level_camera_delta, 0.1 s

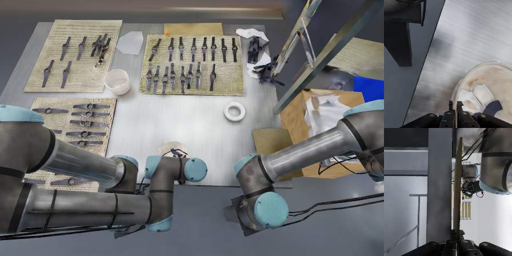R 503 962 300, -100 0 -5, 0 -100 0, 4. L -84 902 196, -30 93 22, -22 -29 93, 5. Camera 968, -1 91 41, 100 1 0

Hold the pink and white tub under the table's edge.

R501501500500500500497 L500500500500500500495
